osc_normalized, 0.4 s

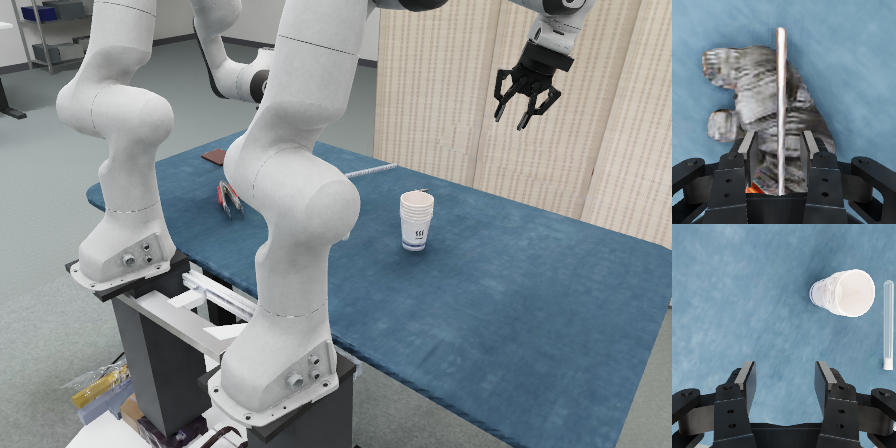R 592 -298 310, -18 24 -95, -44 85 30, 40. L 514 366 43, 0 0 -100, -71 -70 0, 30. Camera -465 -772 664, 64 59 -48, 68 -74 0

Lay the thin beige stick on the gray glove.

[0.000, 0.000, 0.000, 0.000, 0.000, 0.000, 0.05, 0.005, 0.000, 0.508, 0.000, 0.000, 0.000, 0.30]
